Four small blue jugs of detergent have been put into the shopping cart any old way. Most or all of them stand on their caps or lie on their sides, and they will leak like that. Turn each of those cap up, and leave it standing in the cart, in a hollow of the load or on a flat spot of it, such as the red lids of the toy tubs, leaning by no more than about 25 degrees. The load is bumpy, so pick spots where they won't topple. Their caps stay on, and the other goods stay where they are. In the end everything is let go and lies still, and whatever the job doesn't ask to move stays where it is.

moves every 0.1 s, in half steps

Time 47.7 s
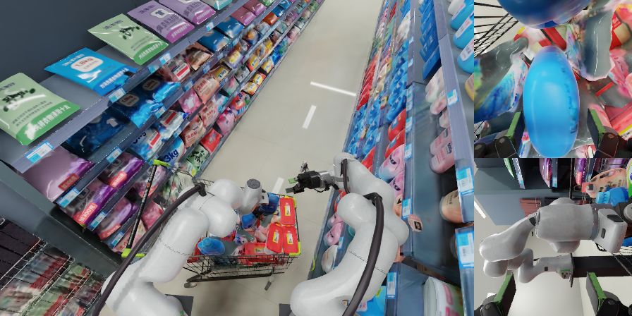C551 R564753409402500479500600500088e612680332 L525833407503600500576498434082e475685342

L508518514
L506516513504500498460
L503512507502500499460
L502508504502500499460
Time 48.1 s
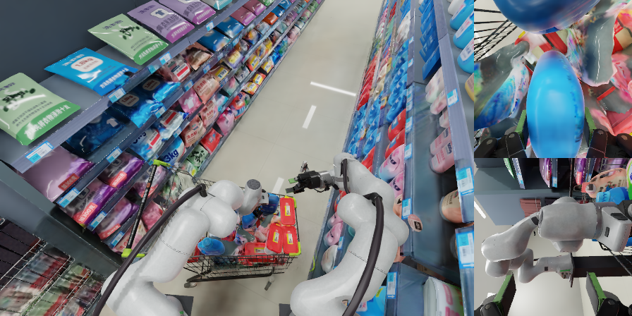C551 R564753409402500479500600500088e612680332 L526834409504600502576498435067e475687342

L500504500500500500460
L500504500500500500460
L500504500500500500460
L500504500
L500504500
L500504500
L500504500
L500504500
L500504500
L500504500
L500504500
L499490498
L499476498
L497448499
L497420497
L494392496
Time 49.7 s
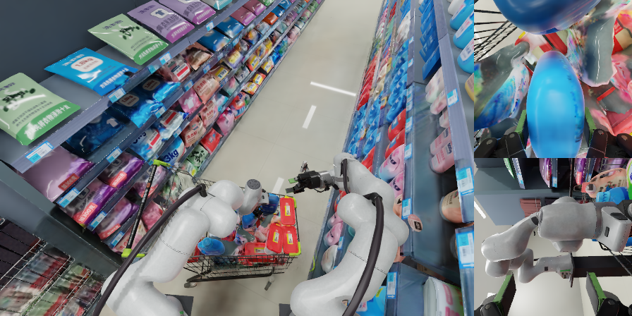C551 R564753409402500479500600500088e612680332 L526834409504600502576498435067e475686342

L493364494
L491342493
L487356490
L482354484
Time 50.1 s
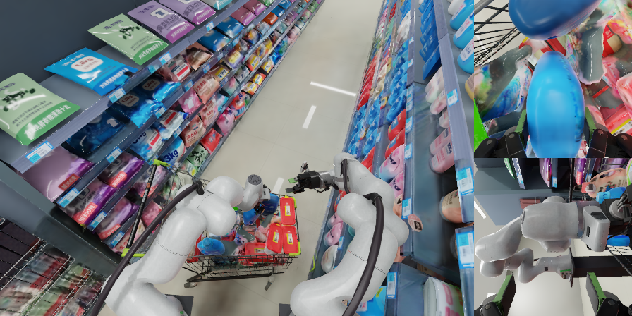C551 R564753409402500479500600500088e612680332 L527823411505600503576498434067e474679340

L479346481495500504490
L480334478494500507490
L480356480496500506490
L480346478493498505490
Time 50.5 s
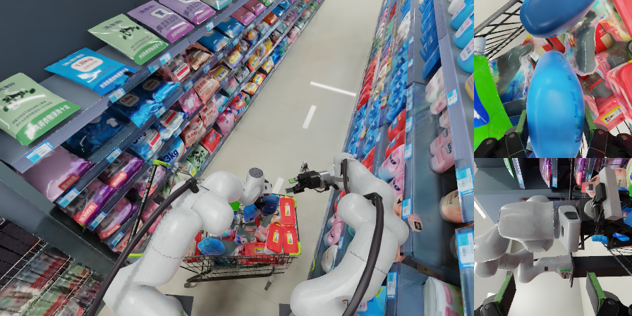C551 R564753409402500479500600500088e612680332 L527810411504600502575498434067e472670338

L477344477490496502490
L468352471484488494490
L462360468478482484490
L455376463475478474490
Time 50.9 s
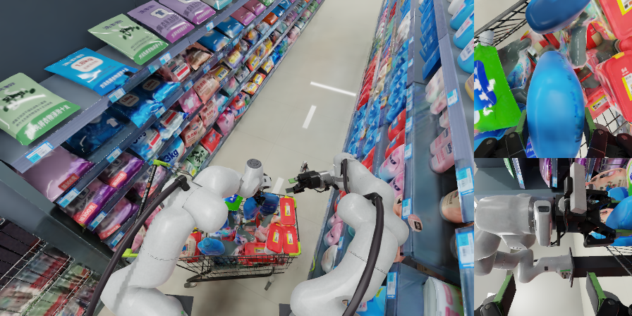C551 R564753409402500479500600500088e612680332 L525798410508600496579491439067e466662336

L450390461472476466490
L449398457471474464490
L454400455472474462490
L463398451474476461490
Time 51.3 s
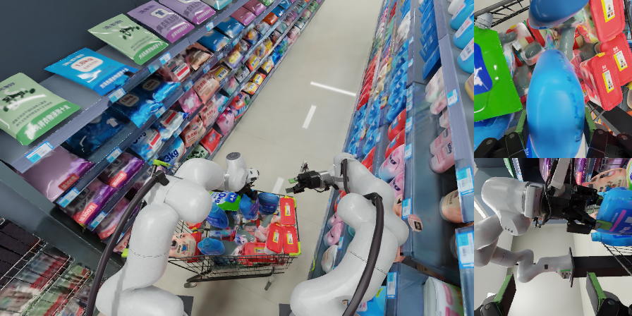C551 R564753409402500479500600500088e612680332 L518792409528595486583469453067e454657339

L472396445473476459490
L476394441475476458490
L479394442477476458490
L477396447480476459490
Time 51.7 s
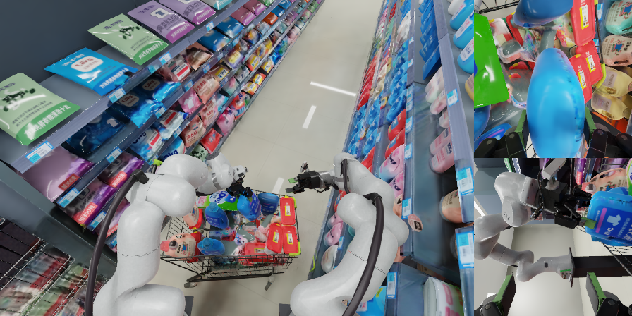C551 R564753409402500479500600500088e612680332 L515786406550585482579447469067e442653339

L476396449482478458490
L477396453483478455490
L480396454484478454490
L484398454486476454490
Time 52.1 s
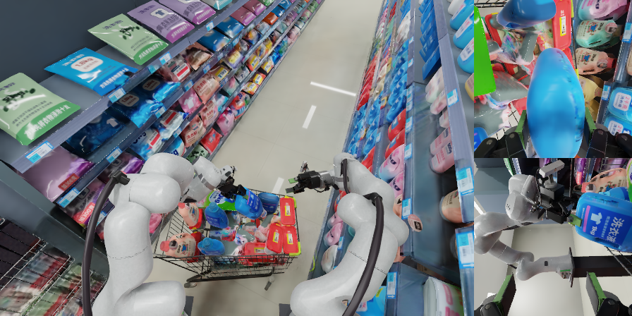C551 R564753409402500479500600500088e612680332 L511780404569570484568429484067e431651339

L486398454488476453490
L491396454490478452490
L493396453492478451490
L493394455494478450490
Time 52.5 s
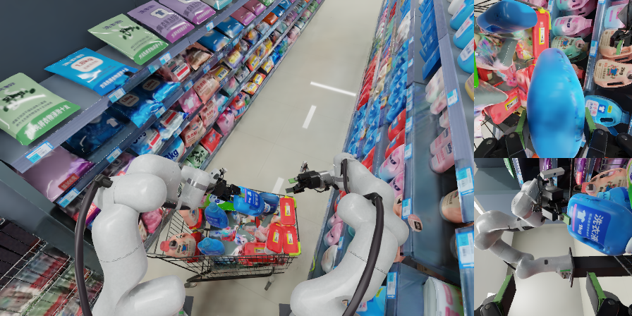C551 R564753409402500479500600500088e612680332 L508774402585553493552415495067e422650337

L495394459495478450490
L496396460499478448490
L498396461500478445490
L501396462502478445490
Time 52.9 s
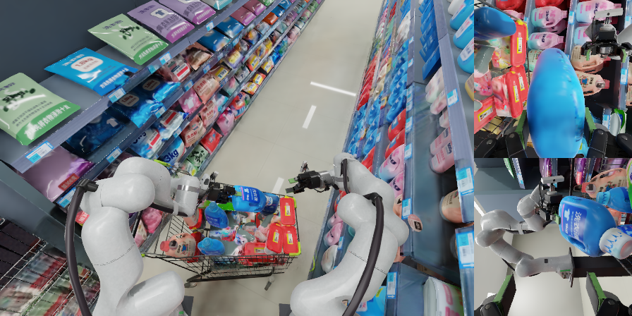C551 R564753409402500479500600500088e612680332 L506767400594533505533406501067e414650335

L503398466504478444490
L505400472506476443490
L506400473507476440490
L510412478506484454490
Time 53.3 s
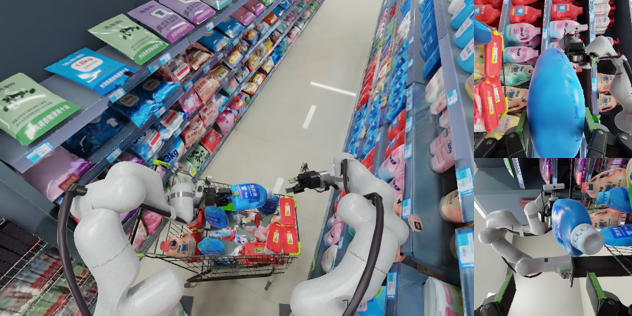C551 R564753409402500479500600500088e612680332 L505762398598513518512401502067e407652334

L511424480504490465490
L511432484503496477490
L513432485503500481490
L514432483504500483490
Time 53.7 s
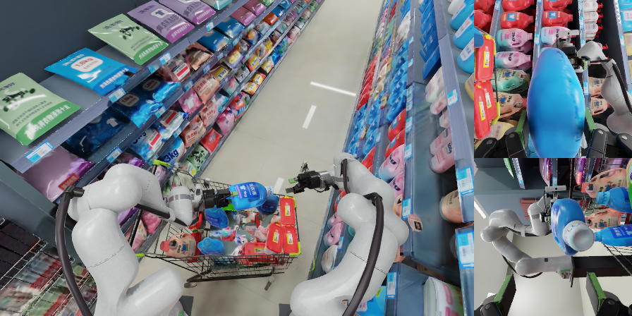C551 R564753409402500479500600500088e612680332 L505761398597507521507400502067e404654335

L514432483504502483490
L512438482503502486490
L505454482502502490490
L500470485
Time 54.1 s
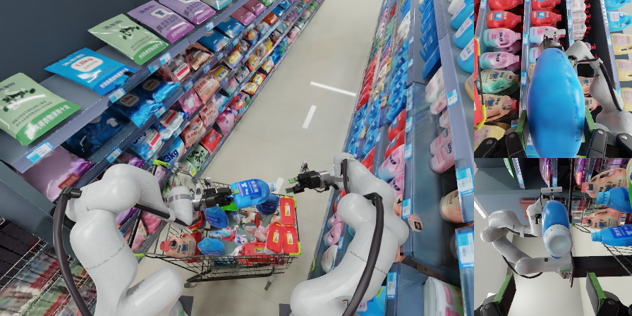C551 R564753409402500479500600500088e612680332 L506754397598500521500400500067e403653334

L500484489
L499494494
hold
L502502504
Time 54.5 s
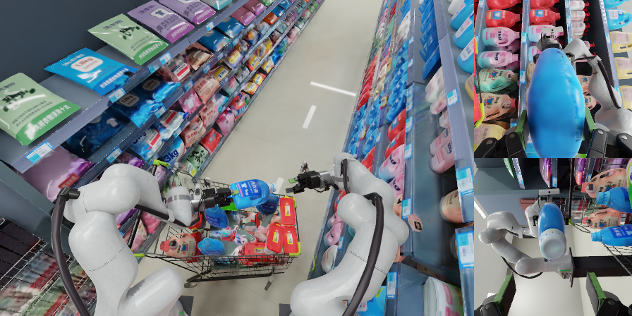C551 R564753409402500479500600500088e612680332 L506752395598500521500400500067e404650332

L502504505
L502504505
L502504505
L502504505
L502504505
L502504505
L502504505
R485502500499496503500 L502504505
R468504501500492504500 L502504505
R439508500499486507500 L502504505
R413512501498482510500 L503502503
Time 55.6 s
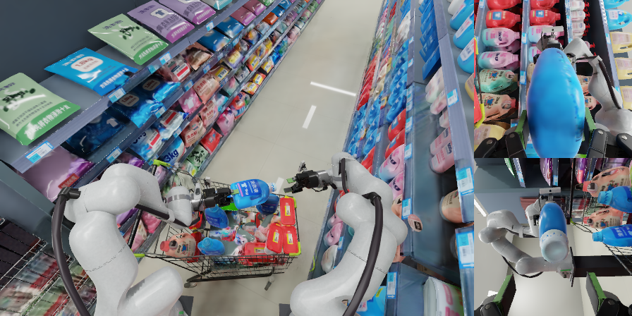C551 R560752409403499477499600500088e611681333 L506752396598500521500400500067e405650332

R424516501498484510500
R426514495499488507500
R433510492500492504500
R444506492
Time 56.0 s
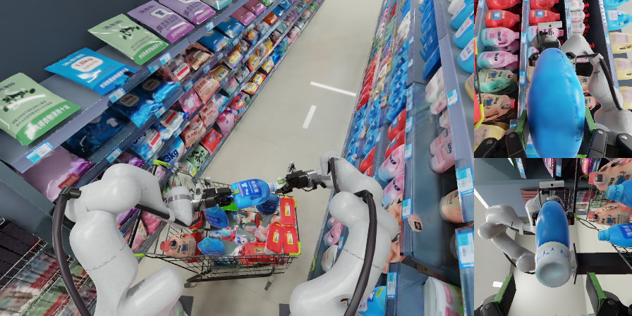C551 R549753407405496470497600498088e607682336 L506753396598500521500400500067e404651333

R448504490
R451504489
R455500487
R467498490
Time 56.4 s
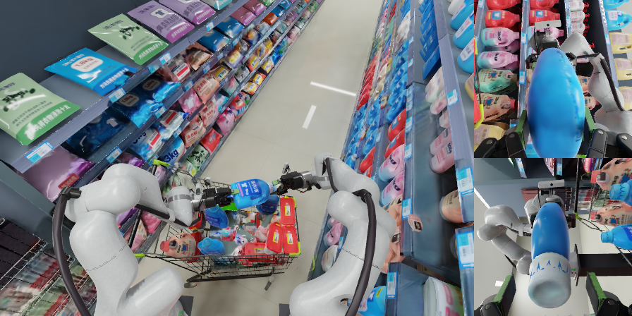C551 R542754406405495470496600497088e605681336 L506753396598500521500400500067e404651333

R477498493
R487498495
R490500498505502502500
R491500500505502502460
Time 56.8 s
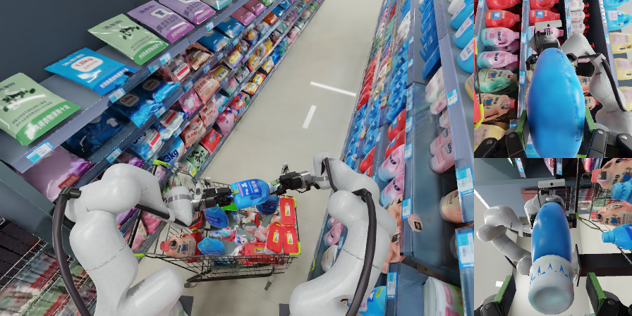C551 R541754406405495470496600496088e605680336 L506753396598500521500400500067e404651333

R491502500505502502460
R493502499505502502460
R495500498504500500460
R496498500502500499460
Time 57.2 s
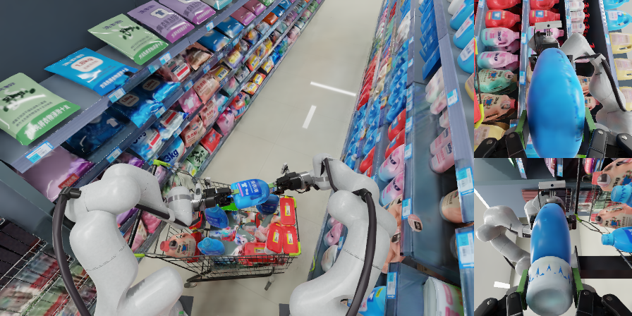C551 R541754405404495471495600498053e605680336 L506753396598500521500400500067e404651333

R497498499502500499460
R497498499502500499460
R497500499500500500460
hold
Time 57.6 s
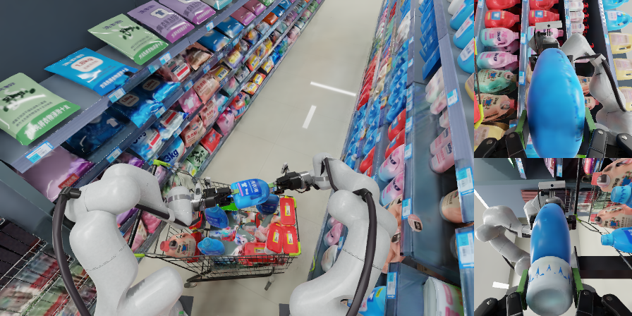C551 R540754406404496471496600499053e605679336 L506753396598499521499400500067e404651333

hold
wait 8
L501500497500500500520
L501500497500500500520
L502500499500500500520
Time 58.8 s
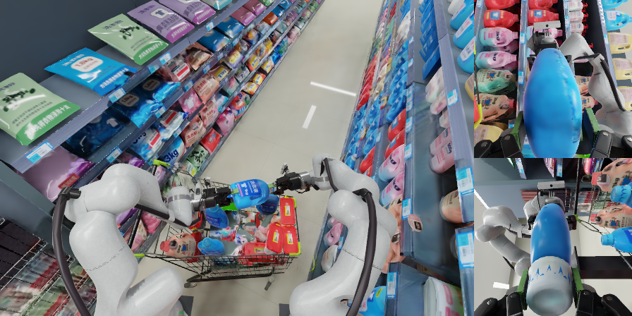C551 R540754405404496471496600498053e604679336 L507752396598499521499400500080e404651333

L500504500501500502513
R505492502 L496508500
R505492502 L496510500
R505492502 L496510500
R505492502 L496510500
R505492502 L496510500
R505492502 L496510500
R505492502 L496510500
R505492502 L496510500
R505492502 L496510500
R505494502 L496510500
R507494501 L479510496
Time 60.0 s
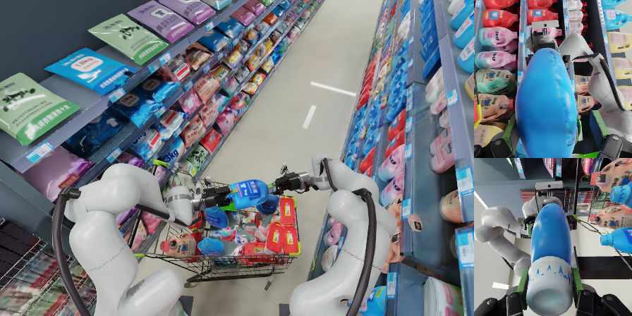C551 R540754405404496471496600499053e604679336 L507752396598499521499400500087e404651332

R504494500 L462508493
R502494499 L435508485
R498492496 L413504475
R495492493 L417502471
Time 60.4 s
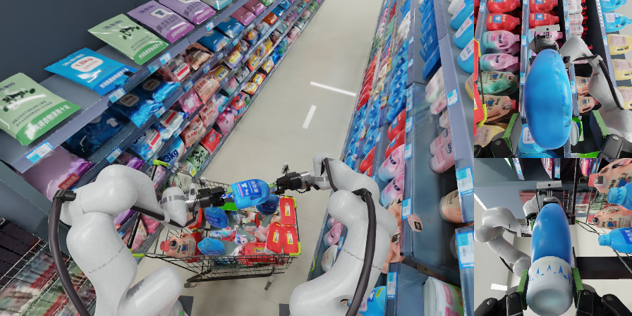C551 R541755406404497472497600499053e604679336 L498752396597499522499400499087e402650330

R498492496501498497490 L414500468
R503494497503500492490 L417500464
R505494498504500489490 L431500467496506502500
R516498502507504475490 L456500474496506502500
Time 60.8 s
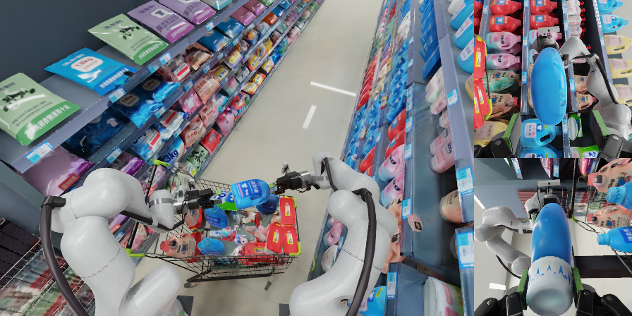C551 R541754406404499471499600500053e604677336 L486752394597499523499400499087e398648326

R524502505509506461490 L480500478
R533506505511510451490 L496502482
R536504502513510444490 L504502483
R539502498512512442490 L504504483
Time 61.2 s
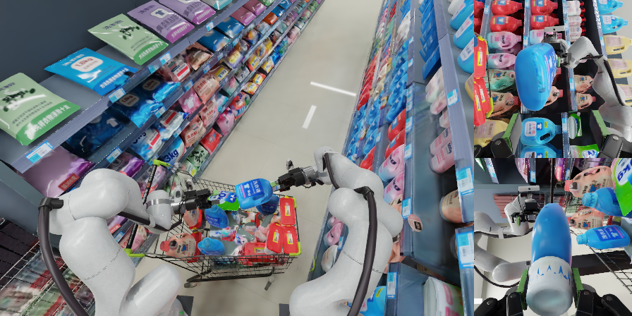C551 R546756409405521475520598507053e601668333 L484752393597499523499400499087e398647325

R540502498510512443490 L504504485
R542504497508514444490 L501502488
R545506498508514444490 L501502493
R548506501507516442490 L500502496
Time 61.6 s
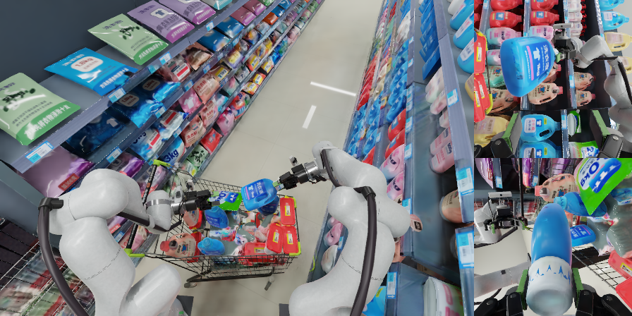C551 R551758410413546481545589511053e596656328 L484752391598500521499400500087e398647325

R552506504507516442490
R553502505507516442490
R555500506507516442490
R556498508507516442490
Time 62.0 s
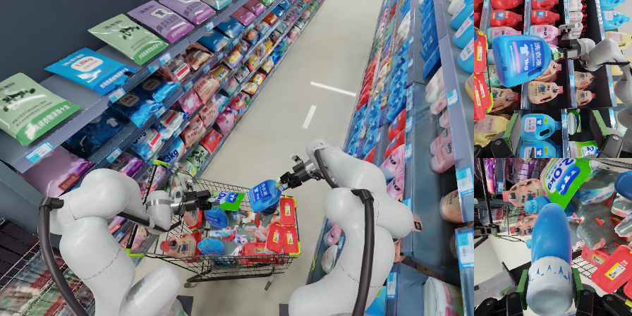C551 R557760411427567487566574511053e589647323 L484753391598500520500400500087e398647325

R559496511509516441490
R563494514509516440490
R564492516510516439490
R564490518510516439490
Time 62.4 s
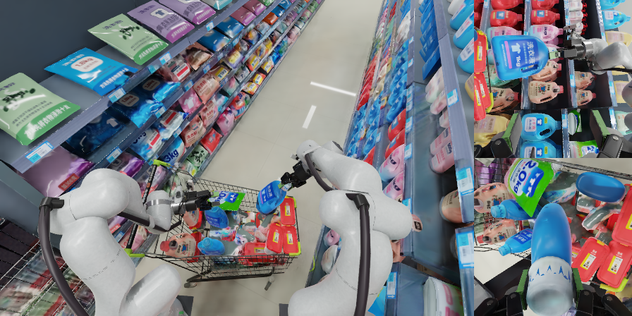C551 R563762412447584491584553508053e583641318 L484753391598500520500400500087e399647325

R566488521511516441490
R567486523513516440490
R568484527513514440490
R567482529513514440490
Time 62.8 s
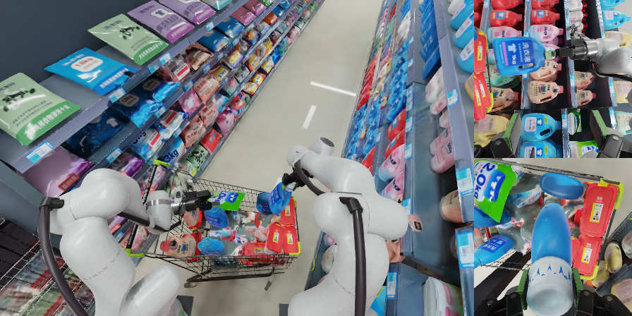C551 R570765412472596492596529503053e577639316 L484753391598500520500400500087e399647325

R566480532516512441490
R557500532520514446490
R550518530525514452490
R538514527524510465490
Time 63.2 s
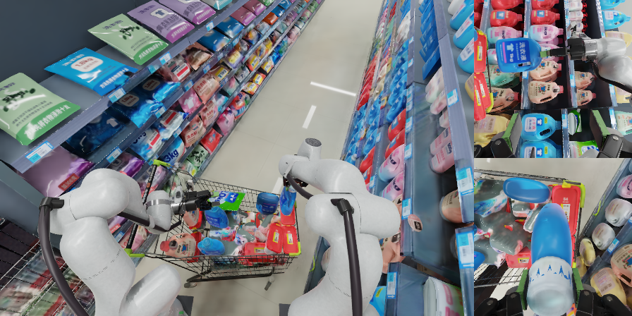C551 R576769413495600495600505497053e573638316 L484753391598500520500400500087e399647325

R528518525524506474490
R523518527524504481490
R522516534525504482490
R520514535526502484490
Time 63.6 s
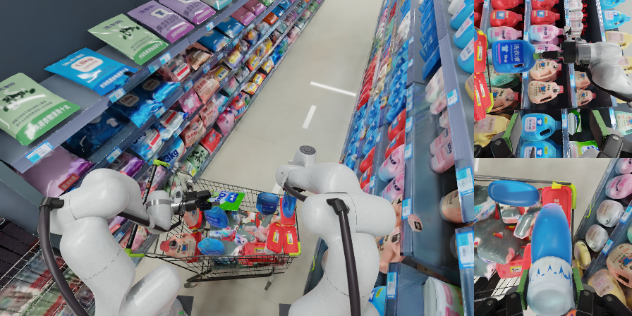C551 R577775411502600499600498493053e571639317 L484753391598500520500400500087e399647325

R518508536524502485490
R516500537522500486490
R517494538520500487490
R515492539521498489490
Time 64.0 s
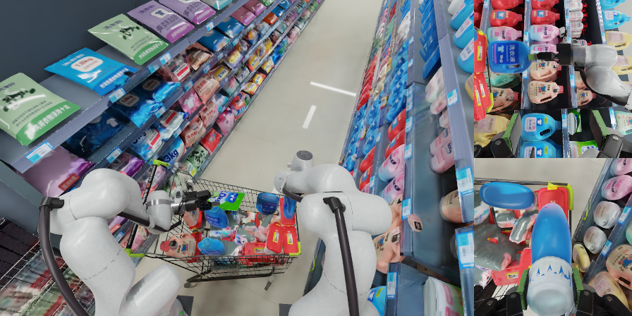C551 R578780410505600501599495491053e570640318 L484753391598500520500400500087e399647325

R516492541521498489490
R513492540521498489490
R513486540521498489490
R513482540520496491490
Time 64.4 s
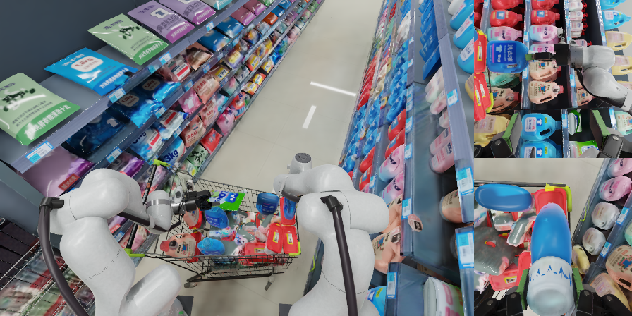C551 R578782410507600502599494490053e569641319 L484753391598500520500400500087e399647325

R511476541518496492490
R511472541518496492490
R511472541518496492490
R511472541518496492490
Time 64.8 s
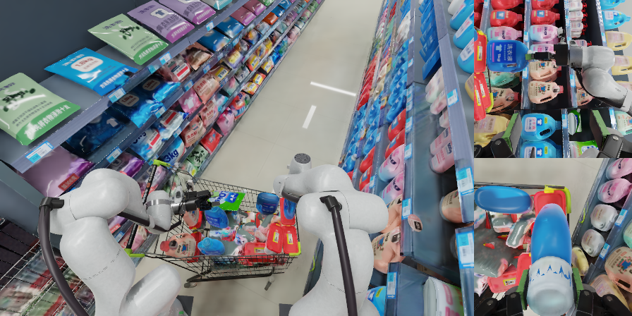C551 R579782411508600504599492490053e569641319 L484753391598500520500400500087e399647325

R510474537517496495490
R505478526512498497490
R502484514506498499490
R502488504
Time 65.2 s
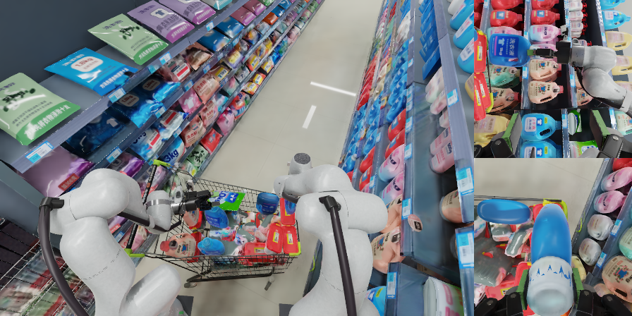C551 R580780415510599510599491491053e568641319 L484753391598500520500400500087e399647325

R500492500
R499494498
R501496497
R500498496
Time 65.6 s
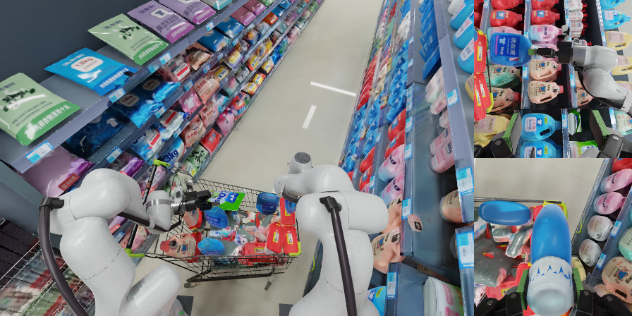C551 R580779416510599511599491491053e568641319 L484753391598500520500400500087e399647325

R500500496
R500502496
R500502496
hold
